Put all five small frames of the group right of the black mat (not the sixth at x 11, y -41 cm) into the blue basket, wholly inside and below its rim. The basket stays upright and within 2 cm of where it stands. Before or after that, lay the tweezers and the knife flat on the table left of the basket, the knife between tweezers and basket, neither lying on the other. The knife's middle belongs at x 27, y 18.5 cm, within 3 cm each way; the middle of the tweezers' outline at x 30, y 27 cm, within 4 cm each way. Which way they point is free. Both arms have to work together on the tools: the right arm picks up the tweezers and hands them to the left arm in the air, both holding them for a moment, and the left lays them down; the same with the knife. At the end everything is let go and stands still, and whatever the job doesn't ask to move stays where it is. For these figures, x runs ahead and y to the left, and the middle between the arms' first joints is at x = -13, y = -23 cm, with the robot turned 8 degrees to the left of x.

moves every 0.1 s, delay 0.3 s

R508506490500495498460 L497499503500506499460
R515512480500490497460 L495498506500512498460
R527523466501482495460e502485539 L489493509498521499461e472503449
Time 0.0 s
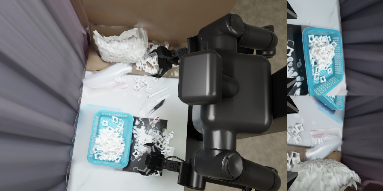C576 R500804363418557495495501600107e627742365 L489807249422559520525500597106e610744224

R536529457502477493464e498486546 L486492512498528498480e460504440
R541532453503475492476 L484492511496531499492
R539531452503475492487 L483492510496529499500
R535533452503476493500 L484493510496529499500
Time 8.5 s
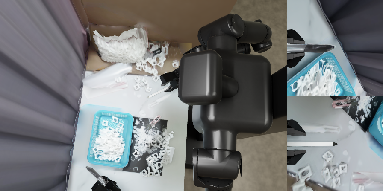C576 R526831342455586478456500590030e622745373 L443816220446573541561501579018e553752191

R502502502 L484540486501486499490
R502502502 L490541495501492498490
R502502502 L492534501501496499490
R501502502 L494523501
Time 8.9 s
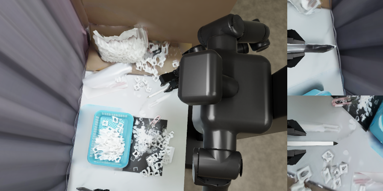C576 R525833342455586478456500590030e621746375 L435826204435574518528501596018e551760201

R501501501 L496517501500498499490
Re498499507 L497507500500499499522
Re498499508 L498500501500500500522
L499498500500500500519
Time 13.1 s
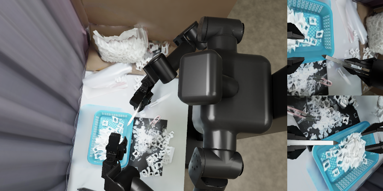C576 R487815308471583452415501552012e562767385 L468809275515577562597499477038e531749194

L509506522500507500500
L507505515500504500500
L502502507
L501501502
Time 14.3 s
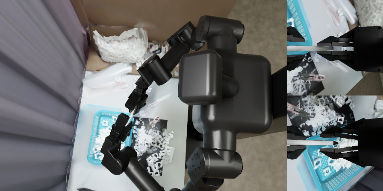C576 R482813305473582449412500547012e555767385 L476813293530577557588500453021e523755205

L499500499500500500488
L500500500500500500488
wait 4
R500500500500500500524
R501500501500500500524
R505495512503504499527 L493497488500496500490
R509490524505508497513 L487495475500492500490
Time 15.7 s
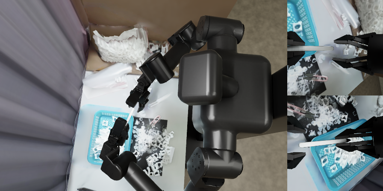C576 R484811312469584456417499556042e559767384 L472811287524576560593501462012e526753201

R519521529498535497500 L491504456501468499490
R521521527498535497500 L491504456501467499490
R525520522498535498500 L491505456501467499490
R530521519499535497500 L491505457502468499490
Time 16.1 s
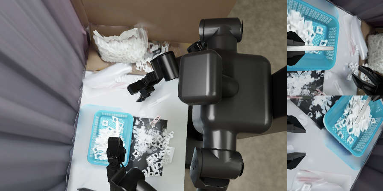C576 R486817327453585477453498588042e581770369 L463811268493575566600501509012e539749191

R534521517499535497500 L491504458502468500490
R536520518500536498500 L490503458502467500490
R535524515500531497500e526485502 L490503459503467500490
R528526510499523496500e514491503 L488504460503467501490
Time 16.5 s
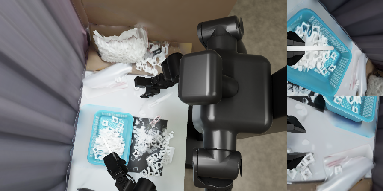C576 R494823335447585500500500600042e599765351 L457812249462573556584501555012e554750189

R512520505500512498500 L486515463502468501490
R503516502500505499500 L485525466502470501490
R499508501e494504514 L488539479501480499490
R499502500e494505521 L489546492501488499490
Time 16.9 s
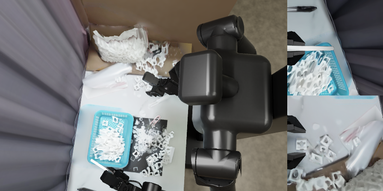C576 R505832341453586520540500592042e608760352 L451814231439572533548501587012e564757199

L492543500501494499490
L494537503501497498490
Re495503517 L495525502
Re494503522 L496517502500499500490
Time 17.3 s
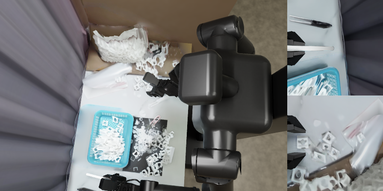C576 R505835342454586521543500590042e606761356 L446830222433572516524501597012e564765211

L497507501500499500522
L499501502501499500522
Re495502516 L499498502501500500518
Re495502516 L499499502500500500506
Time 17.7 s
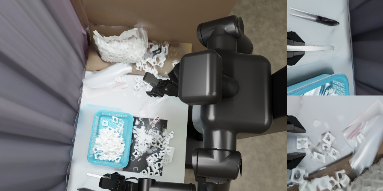C576 R505835342454586522542500591042e605762361 L445839222433573514521501598013e560767214

hold
hold
hold
hold
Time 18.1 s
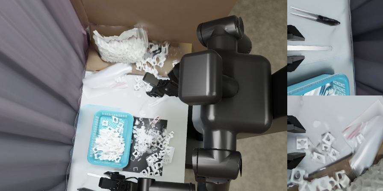C576 R505834342454586521542500591042e604762363 L445839222434573514521500598032e560767214

hold
hold
hold
hold
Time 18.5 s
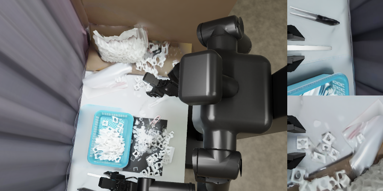C576 R505835342454586521543500591042e604762364 L445839223433573514521500598032e560767214

R496505501 L506487498
R493511502 L512473497
R492512502e487505513 L527459491
R494510502e487505516 L541450487
R496505502 L539462487
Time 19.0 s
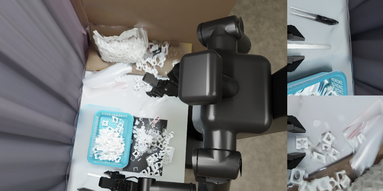C576 R504836342455586521542500591042e603763365 L446835223433573514521500598032e563766213

L532476489
L519491494
Re497500507 L508499497
Re497500507 L502501500
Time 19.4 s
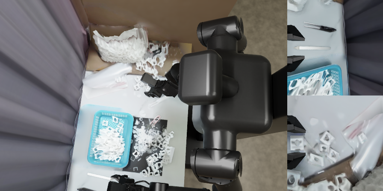C576 R502839342454586521543500590042e599764369 L458818219433573514521500598032e575762210

hold
hold
hold
R500500500500500500460
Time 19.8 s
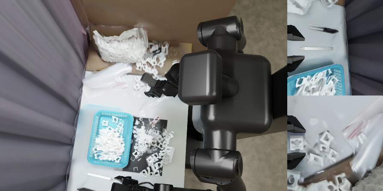C576 R502839343454586522543500590042e599764370 L461817218433573514521501598032e579760209

R500500500500500500460
R499500500500500500470
R500500501500500500473e496500506
R499486498500494500473e496498518
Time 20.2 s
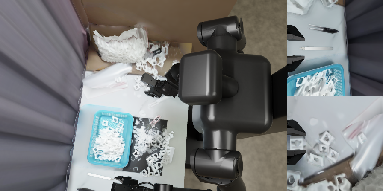C576 R502839342454586521542500591028e598764370 L461817218433573514521500598032e579760209

R498472495500487500473
R486459485500477501490
R479454477500469501490
R464463468500467502490
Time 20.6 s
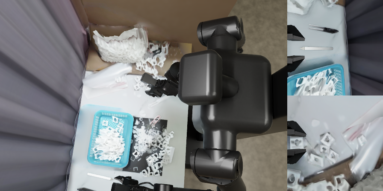C576 R503836342454587518537500593027e596764374 L462817218433573514521500598032e579760209

R456478462501467502490
R450487457500467502490
R447491455500467502490
R446493454500467502490
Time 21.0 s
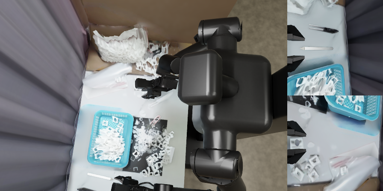C576 R495823330452588497493500600027e582765384 L462817218433573514521500598032e579760209

R446492454501467502490
R447493455502467502490
R447493455502466502490
R454508463502471503490
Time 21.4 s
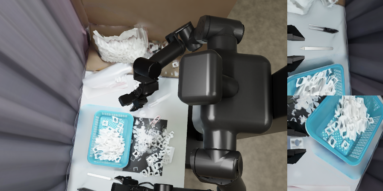C576 R476821310460587473447502585027e549765383 L462817218433573514521500598032e579760209

R459523471502476503490
R480535485502486501490
R491534497502495501490
R501528501
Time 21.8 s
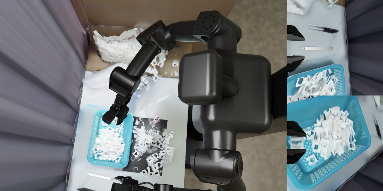C576 R458823292475587457415502553027e519752378 L462817218433573514521500598032e579760209

R502520500
R501509499500500500514
R502502499500500500512
R502485501500500500510
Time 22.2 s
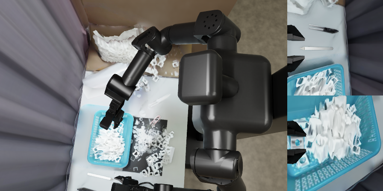C576 R454835290478587457411500546027e514750371 L462817218433573514521500598032e579760209

R503472503
R504452511499502501505
R509439518499504501505
R511450519499505501500
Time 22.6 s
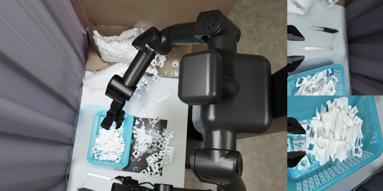C576 R455833290479588457411500545037e514750372 L462817218433573514521500598032e579760209

R512467516499505501500
R510487509
R502496502
hold
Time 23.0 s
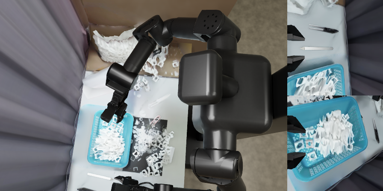C576 R459813297475588459414499551042e516748382 L462817218433573514521500598032e579760209

hold
R501500500e502501501
R503502498498501500500e507507500
R505503495495502500500e515514499
R508506493493503500500e524520498
R509507496492505500500e532525497
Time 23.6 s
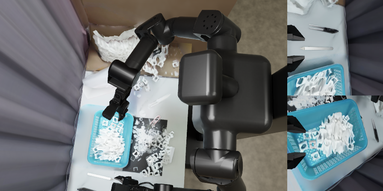C576 R460811298474587458415500552042e519749384 L462817218433573514521500598032e579760209

R511509500491507499500e539527496
R512512507491509499500e546527496
R514516516493511499500e552526496
R517519526495512499500e557523495
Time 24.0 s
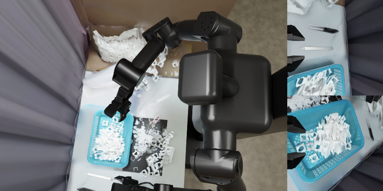C576 R462813298470583452418503557042e529757383 L462817218433573514521500598032e579760209

R520522536497513499500e560518495
R524525546500514498500e562513495
R528527552502513497500e560507495
R532525555504512496500e557502495
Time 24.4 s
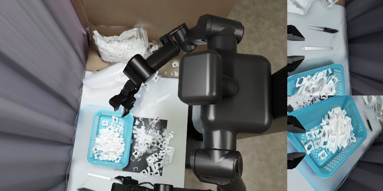C576 R466819307462579452427507568042e549766381 L462817218433573514521500598032e579760209

R535524556506511496500e553498496
R535520552506510496500e547495497
R532516544506508496500e539494497
R525510533505506497500e529494498
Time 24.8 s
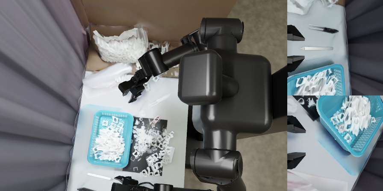C576 R476829329456582463441504580042e572769380 L462817218433573514521500598032e579760209

R516506519502503499500e518496499
R507502507e508498499
R503501502
R500499500
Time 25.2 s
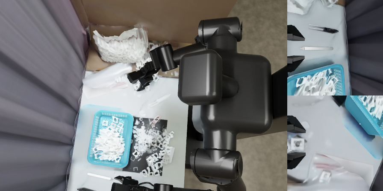C576 R487834346457586474449500586042e585767379 L462817218433573514521500598032e579760209

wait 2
R496505498500504500500
R492511496500508500500
R493512495500505499500
R494510497
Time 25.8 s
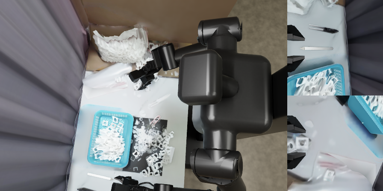C576 R488835347456586475450500587042e587767378 L462817218433573514521500598032e579760209

R495505499
R498502499
hold
hold
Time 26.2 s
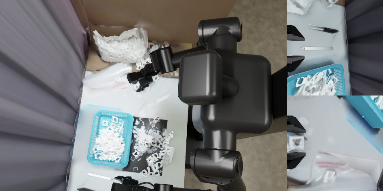C576 R485839346456587478455500589042e585768374 L462817218433573514521500598032e579760209

hold
R499500499500500501460
R499500499500500501460
R500500499500500500470
R501501500500500499474
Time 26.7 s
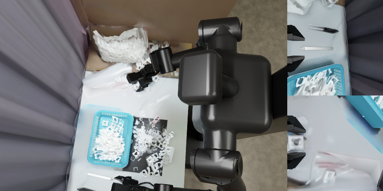C576 R485839346455587478455500589036e585768374 L462817218433573514521500598032e579760209

R500487498500498500474
R500474496500496500474
R491457486500491501490
R483446477500487501490
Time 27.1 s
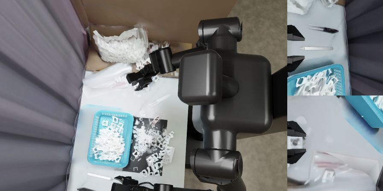C576 R485839345456587478455500589026e584768374 L462817218433573514521500598032e579760209

R468456463500485503490
R460472454501484503490
R458486449501484501490
R455490447500484501490
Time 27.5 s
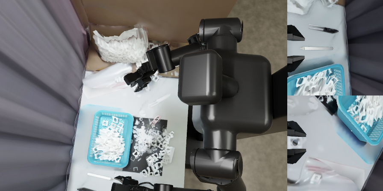C576 R482823338461587471443501582026e575768379 L462817218433573514521500598032e579760209

R456493447500484501490
R456493448501485502490
R457496448501485501490
R458498448500485501490e441475474
